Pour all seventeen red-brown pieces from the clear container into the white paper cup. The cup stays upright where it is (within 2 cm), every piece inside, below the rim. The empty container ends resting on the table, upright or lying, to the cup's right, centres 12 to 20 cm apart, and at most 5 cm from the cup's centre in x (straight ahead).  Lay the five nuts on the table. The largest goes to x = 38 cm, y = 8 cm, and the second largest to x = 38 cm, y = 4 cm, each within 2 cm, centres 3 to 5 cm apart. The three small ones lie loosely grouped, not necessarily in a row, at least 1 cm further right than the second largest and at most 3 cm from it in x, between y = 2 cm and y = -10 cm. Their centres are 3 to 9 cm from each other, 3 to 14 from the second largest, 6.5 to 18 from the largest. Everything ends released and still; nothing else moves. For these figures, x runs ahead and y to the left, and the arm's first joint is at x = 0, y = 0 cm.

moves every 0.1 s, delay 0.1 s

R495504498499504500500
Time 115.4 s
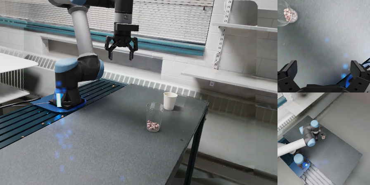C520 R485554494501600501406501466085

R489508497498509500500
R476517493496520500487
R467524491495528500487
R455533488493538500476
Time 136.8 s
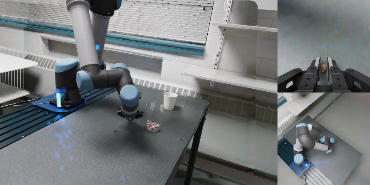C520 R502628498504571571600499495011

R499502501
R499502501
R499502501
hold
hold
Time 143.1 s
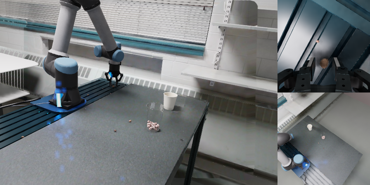C520 R467631626500600500600500506027

R501500500500500500473
R500500500500500500487
R500500500500500500487
R500500500500500500487
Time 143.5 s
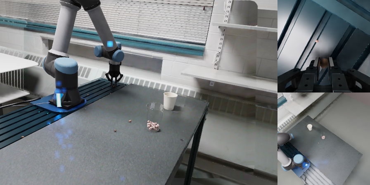C520 R467631626500600500600500506014

hold
hold
hold
hold
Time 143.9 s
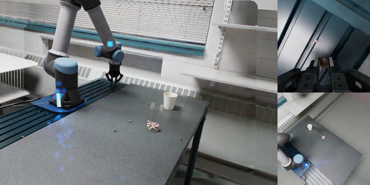C520 R467631626500600500600500506014

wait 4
R499495500
R499490500
R502482495
R504477491
R510476475
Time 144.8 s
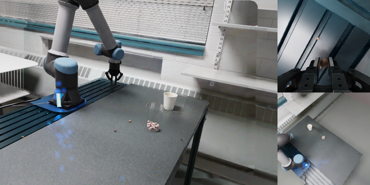C520 R467626624500600500600500506014

R513480462
R520488444
R522494435
R524498428
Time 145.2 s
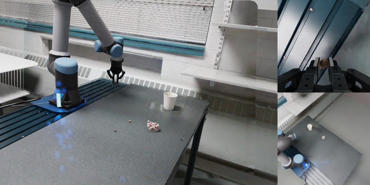C520 R472621610500600500600500506014

R524498428
R525499428
R525499428
R524499427
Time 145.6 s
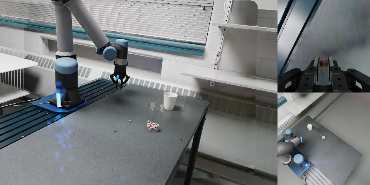C520 R481621583499600500600501506014

R524499428
R524499427
R524500428
R524499427
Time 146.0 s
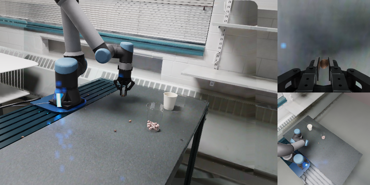C520 R490621553500600500600500506014

R524500427
R525499427
R525499427
R524502432
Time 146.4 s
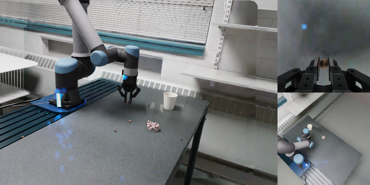C520 R498621530499600500600501506014

R522506437
R517513454
R512516467
R507517485
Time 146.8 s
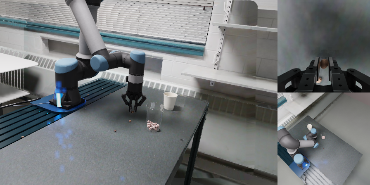C520 R504624509499600500600500506014

R504516492
R502510499
R501506499
hold
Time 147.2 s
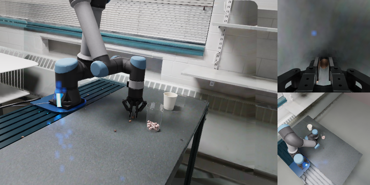C520 R505629507500600500600500506014

hold
hold
hold
R501500500500500500514
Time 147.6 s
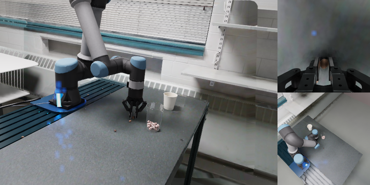C520 R505630506500600500600500506014

R501500500500500500510
R501500500500500500510
hold
hold
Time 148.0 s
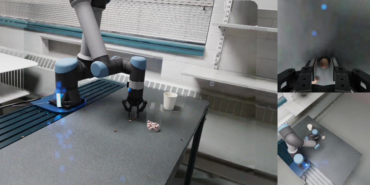C520 R506630506500600500600500506023

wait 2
R500495501
R500489501
R495479505499501500500
R491473509498502500500
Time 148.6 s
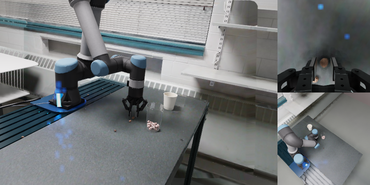C520 R505627507500600500600500506023

R478473521496504500500
R468477531495506499500
R454485543493509500500
R448490549492510500500
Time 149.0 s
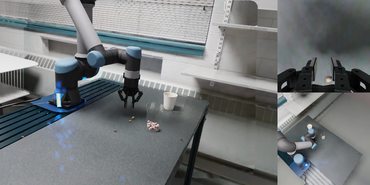C520 R495618517500600495600500498023

R443494553492510501500
R444494553492510500500
R443495553492511501500
R443495553491511501500
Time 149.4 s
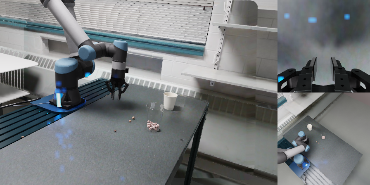C520 R475616537498599485599500485023

R443495553491511502500
R443495553491510502500
R443495552492510502500
R443494552492510502500
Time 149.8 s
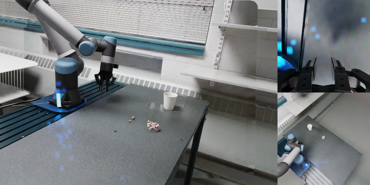C520 R456614554493597476596501473023

R448497548493510502500
R452501545493510502500
R463507533495507502500
R472511523496505501500
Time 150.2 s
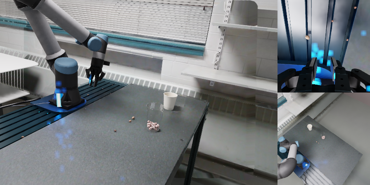C520 R438614572487594468592500461023

R486512509
R494511503
R499506500
R500503500
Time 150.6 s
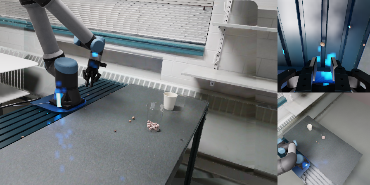C520 R432618576485593467591500459023

hold
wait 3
R499504499
R499508498
R498517498
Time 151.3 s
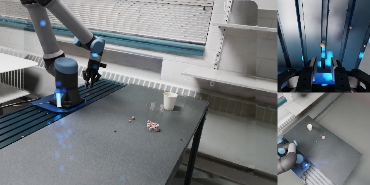C520 R432619576485593467591500459023

R498523498501499500500
R497524497
R497521497
R498515497
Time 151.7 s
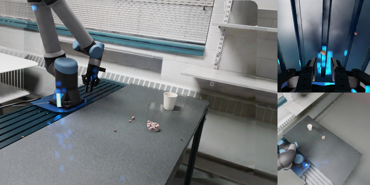C520 R431627575486593468591500459023

R499511498
R499506498
R499504499
R499502499
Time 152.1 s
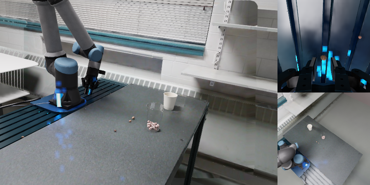C520 R431630575486593468591500459023

hold
hold
hold
R500500499500500500476
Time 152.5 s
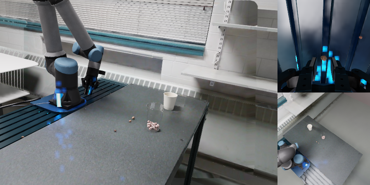C520 R431630575485593467591500459023

R500500499500500500476
R500500500500500500478
R500499500500500500491
R500500500500500500491
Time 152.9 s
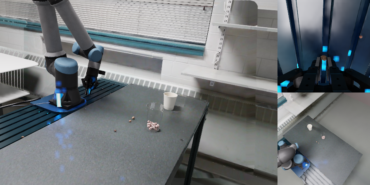C520 R431630574485593467591500459009

R500500500500500500491
R500500500
hold
hold
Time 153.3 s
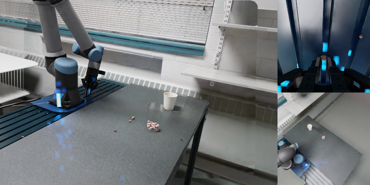C520 R431630574485593467591500459009

hold
hold
R500495501
R501491501
R505483500
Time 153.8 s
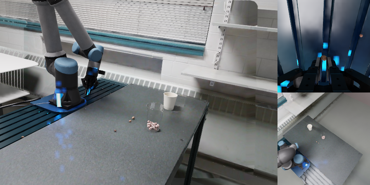C520 R431629574485593467591500459009

R509478497501499500491
R522478486503497499491
R531481475504495498491
R543489460505493497491
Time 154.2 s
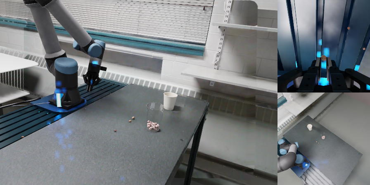C520 R437622570487594469593501462009

R548495452505492498491
R551500444506491498491
R550500443507491498491
R548500441507491498491
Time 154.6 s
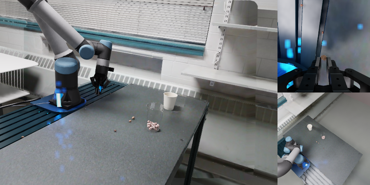C520 R455621551493597476596500473009

R547500441507491498491
R544501439507490499491
R543501439507490499491
R541501437507490499491
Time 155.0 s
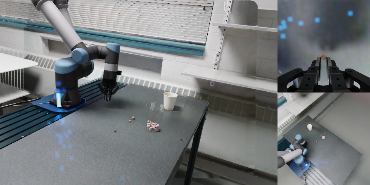C520 R469621532497598483599500483009

R541500436507491499491
R538500434508491499491
R537500433508491499491
R532503438507491499491
